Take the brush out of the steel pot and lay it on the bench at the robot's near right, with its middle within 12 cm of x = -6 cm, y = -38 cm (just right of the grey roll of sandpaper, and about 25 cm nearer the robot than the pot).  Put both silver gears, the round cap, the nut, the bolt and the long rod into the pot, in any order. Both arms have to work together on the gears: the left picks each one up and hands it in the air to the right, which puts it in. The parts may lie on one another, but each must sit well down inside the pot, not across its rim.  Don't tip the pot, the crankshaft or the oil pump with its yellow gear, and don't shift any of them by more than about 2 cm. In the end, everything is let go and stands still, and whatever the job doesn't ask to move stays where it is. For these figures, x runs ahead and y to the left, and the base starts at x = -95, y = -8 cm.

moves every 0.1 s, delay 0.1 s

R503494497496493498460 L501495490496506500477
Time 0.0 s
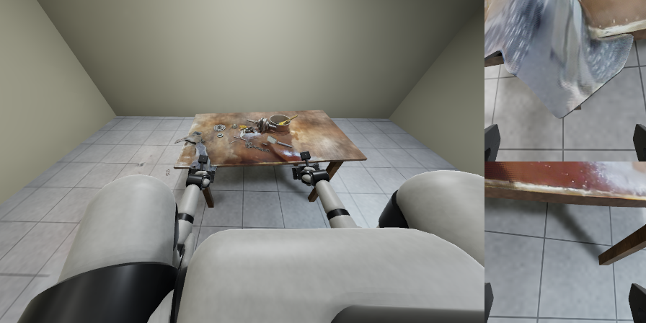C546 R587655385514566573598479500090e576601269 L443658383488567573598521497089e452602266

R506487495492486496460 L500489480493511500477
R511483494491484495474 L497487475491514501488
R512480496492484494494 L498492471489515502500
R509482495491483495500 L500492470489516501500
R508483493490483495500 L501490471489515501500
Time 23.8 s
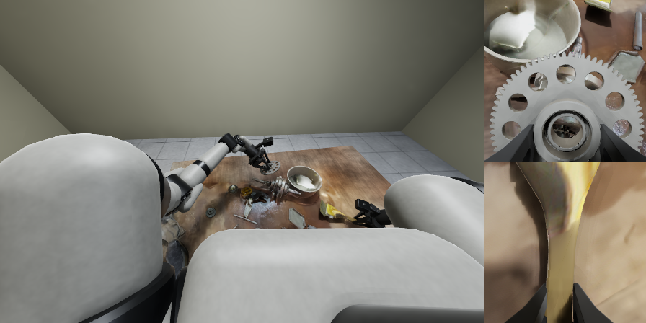C546 R628663311460589521544499590016e622550253 L534624362575561474481482403042e456576294

R498505498 L504501500
R498506498 L501502500
R497504498499499501525 L501503500
R498502498499499501525 L501503500
R499501499500499501521 L501503500
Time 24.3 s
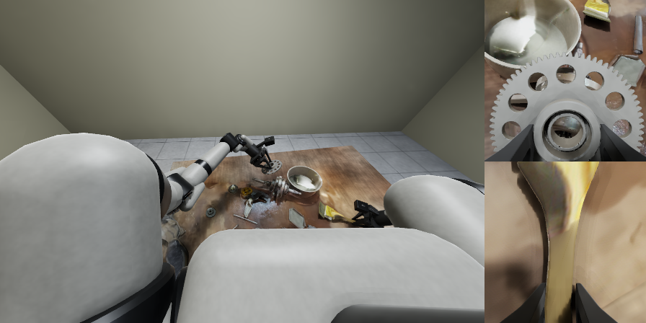C546 R628665311459589520543499590028e622552253 L535624362575561474481482403042e457575295

L501502499
R498501498
R498501497
R498501498
hold
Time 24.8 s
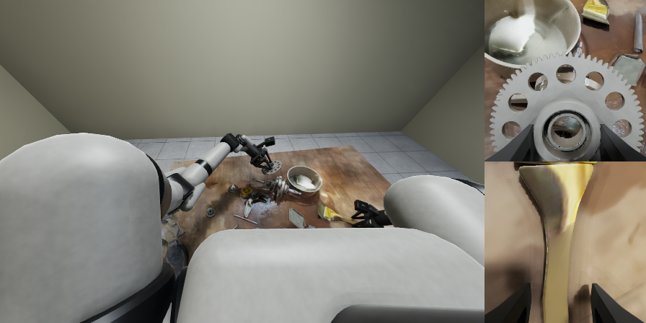C546 R628665311459589520543499590039e622552253 L535624362575561474481482404042e457575295

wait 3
R497487502504496499500
R494475504509491499500
R493467509513489498493
R493466512514489497493
R483469514514488497500
R478472517514487497500
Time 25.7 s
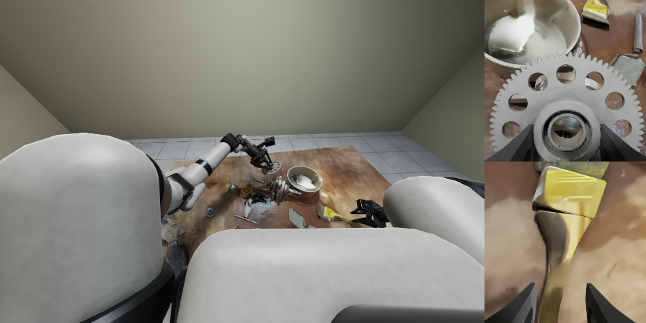C546 R621654313455585528526483595033e623544253 L535624362575561474481482404042e457575295

R475475520514488498500
R475479519513489499500
R481485515509493499500
R480485515509493499500
R477483519512491498500
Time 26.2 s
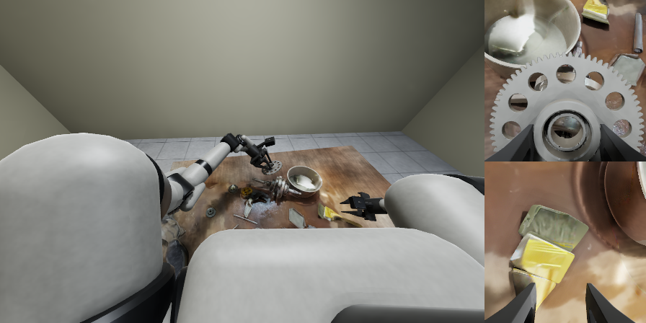C546 R608645320450580534507465593033e623539254 L535624362575561474481482404042e457575295

R481484517510493499500
R481484518510493499500
R477484519512491498500
R479484518511493499500
R478484518510493500500
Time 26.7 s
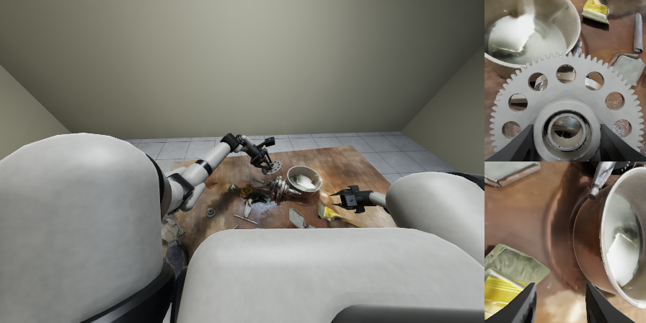C546 R597639327446575539491449586033e623538254 L535624362575561474481482404042e457575295

R475484518511491499500
R477484518511493500500
R477484518511493500500
R475484518512491499500
R476483518510493500500
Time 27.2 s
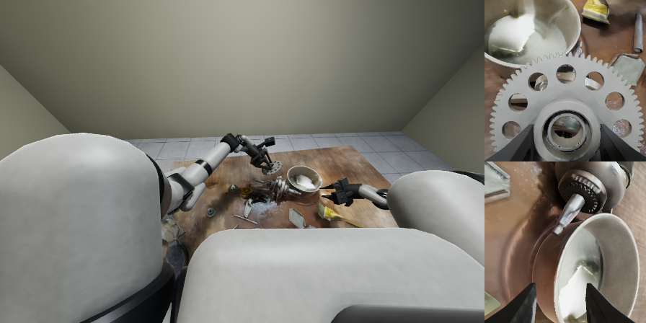C546 R586633333441569541478437574033e623540255 L535624362575561474481482404042e457575295

R477484518510493500500
R474483518512491499500
R476484516510492501500
R476483517510492501500
R473483518512491500500
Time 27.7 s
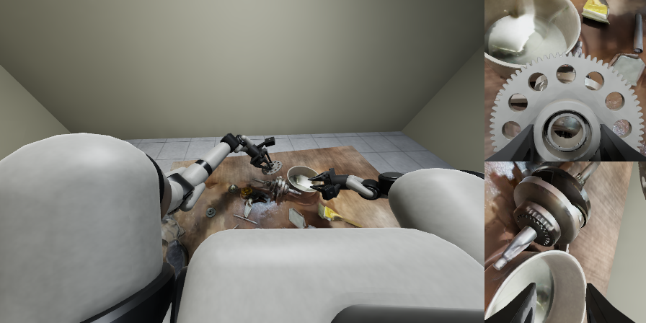C546 R573627340435563543467426558033e623545256 L535624362575561474481482404042e457575295

R477484515510493500500
R475484513509492501500
R477485514509491500500
R478485514509493500500
R486490510506496500500
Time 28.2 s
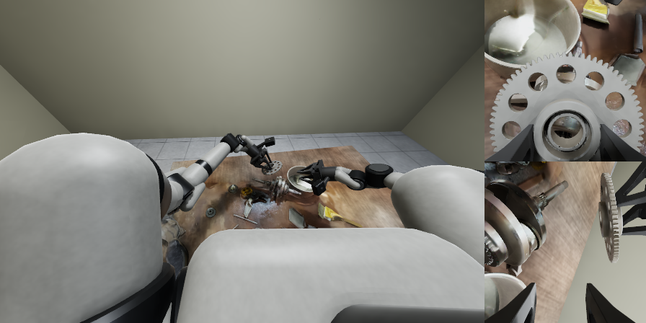C546 R562621347429556542459418540033e621553258 L535624362575561474481482404042e457575295

R490492508505496500500
R489491508505496500500
R491491509504497500500
R493493507503497500500
R495494506503498500500
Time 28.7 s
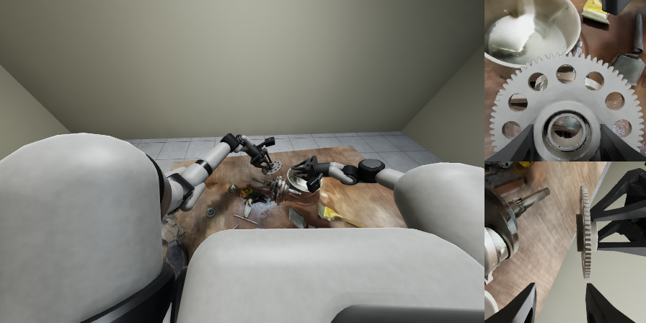C546 R556618350426553541456415531033e620557259 L535624362575561474481482404042e457575295

R495494506503499499500
R494494505503498499500
R494493506504498500500
R496494505503498501500
R498495503
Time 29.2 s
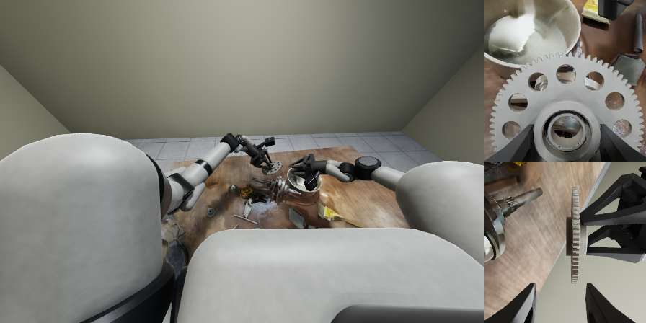C546 R553617351425552540454415526033e618559260 L535624362575561474481482404042e457575295

R500496503
R500496503
R500496503
R501496502
R501497502
R500498501
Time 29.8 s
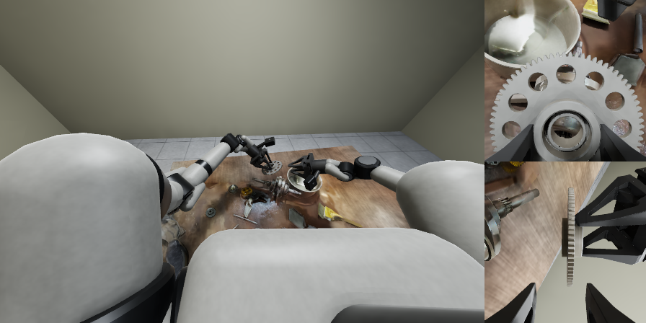C546 R553616352424552540455414525033e618560261 L535624362575561474481482404042e457575295

hold
hold
R493503505
R486508509
R481510510
R481511507
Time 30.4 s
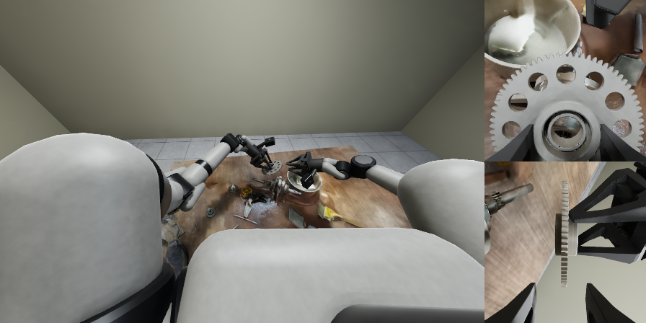C546 R550617355424551541455414524033e616563262 L535624362575561474481482404042e457575295

R485509506
R490506505
R492506503
R493506503
R493507502
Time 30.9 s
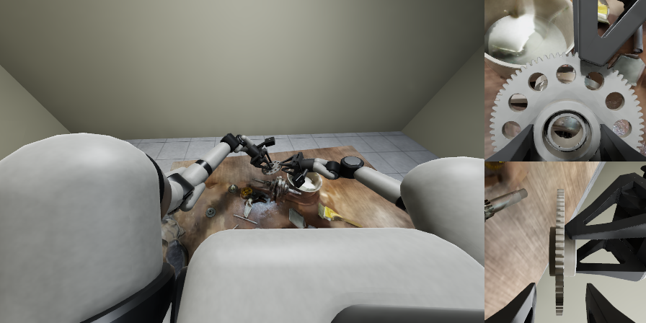C546 R544620358424550541456414524033e612569265 L535624362575561474481482404042e457575295

R493506502
R493506502
R494506501
R495505501
R497504500499500499468
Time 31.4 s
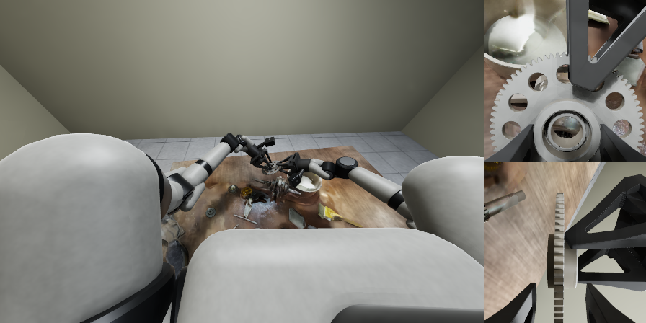C546 R542621359424550541456413524033e611571266 L535624362575561474481482404042e457575295

R498503499499500499468
R498503499499500499484
R498502499
R498502499
R498502499
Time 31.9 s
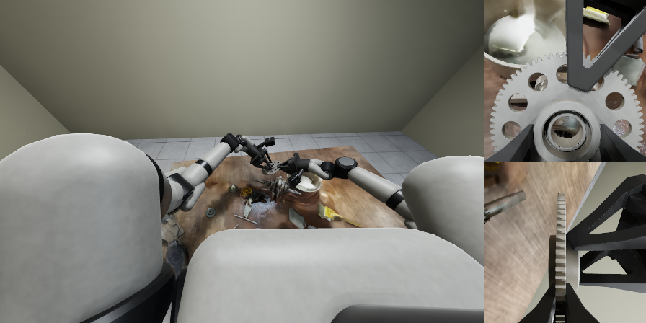C546 R541622359424551541455414524005e610572266 L535624362575561474481482403042e457575295

R499502499
R499502499
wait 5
L501498500
L501498500500500500520
L501498500500500499520
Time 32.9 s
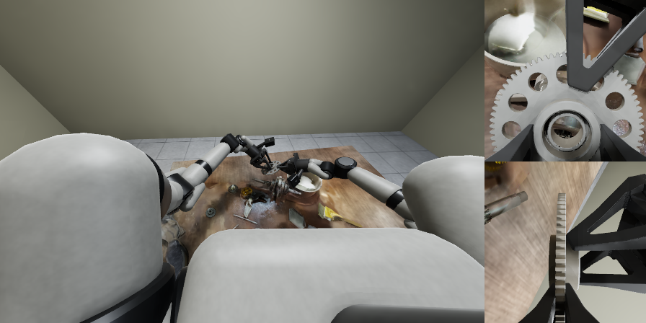C546 R541622359425551541455414525005e610572266 L535625362575561474481482403043e457575295

L501498500500501499517
R500492503 L495505500
R500489505503500502496 L494506501
R499490504 L496505500
R499494502 L498503499
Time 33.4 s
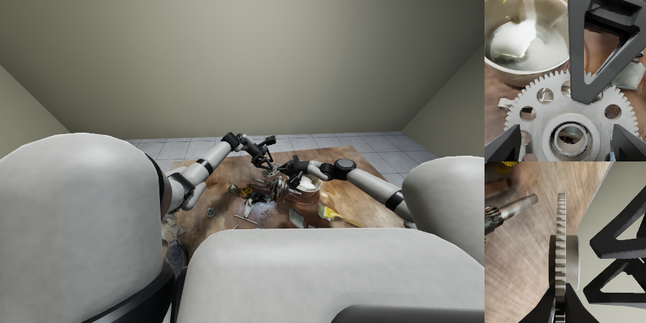C546 R542625358425553540454415526005e610572266 L536623362576560474480483403060e457575295

R499497500 L490489503
L482477506
R511498501499504499496 L472483500501496504489
R523499502497508497496 L467495491501493507489
R530502502496509495496 L465508484500492508493
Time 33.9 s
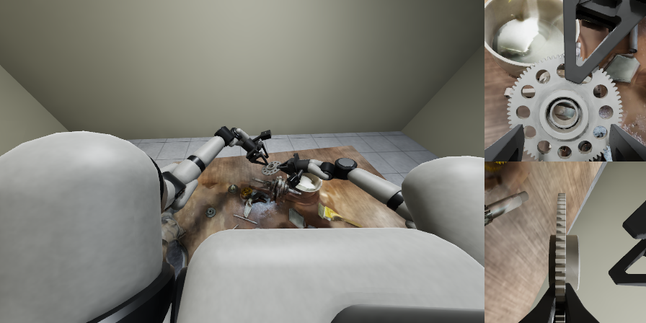C546 R543622359426552543456414527005e611571265 L529616363575562477483484403053e451573294

R534506501495510494496 L465517480499492508500
R534505499495510494496 L466518480499492508500e468495480
R536504500495511494496 L468516480500493507500e470493480
R526504500496508495496 L478511487500495505500
R524504499496507495496 L477511487499495506500
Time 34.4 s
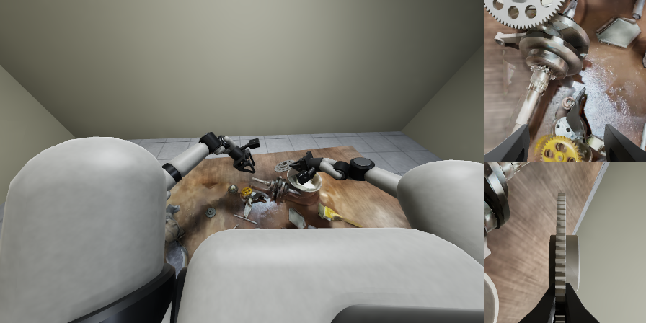C546 R558622361438559552456420540005e617562261 L513621355569571486497484401049e435571284

R528504499495509495496 L475512483500493506500
R535504500495511494496 L469514480500492507500
R528504500496508495496 L476514485499495506500
R520507499496507495496 L477512487500495505500
R520511499495509495496 L475510485501493506500
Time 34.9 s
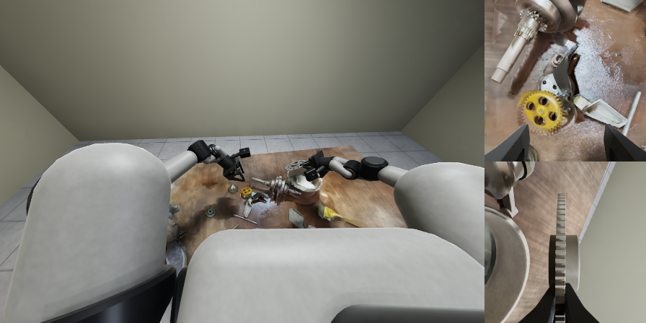C546 R570622362450566557458425550005e620555259 L502627348562578493508485401049e426569276

R525513498495510495496 L468514480499492507500
R519512497496507495496 L476512486499495506500
R513521496497502497496 L478510487500495505500
R510532497 L475510484501493506500
R513540498 L467515479500492508500
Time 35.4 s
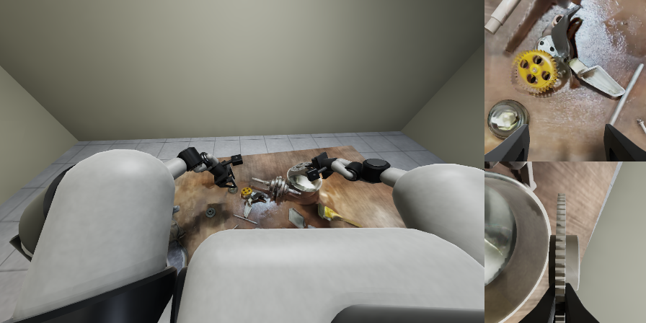C546 R578627363459570559459429557005e620555258 L490631341555583501519488402049e419565268

R508527498 L476513485499494506500
R501522499 L478510486499495505500
R498523502 L475509485501494506500
R501531500 L467514480500492508500
R501523498 L477512484499494505500
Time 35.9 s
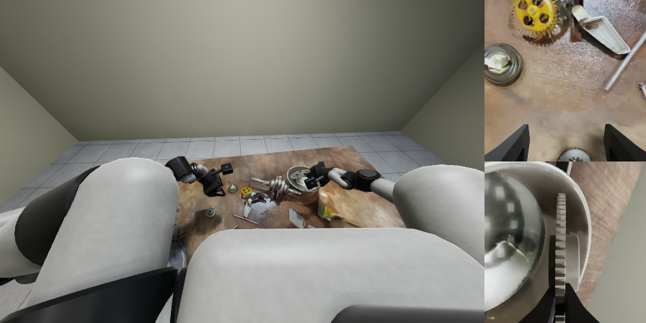C546 R581641363460571558459429558005e616566259 L477636334546589508530492405049e413559261

R499517497 L478510485499495505500
R498514499 L475509485501494506500
R501515499 L472511483500494507500
R501513499 L477510484500495505500e495480496
R501509499 L484506488500496504500e497482499
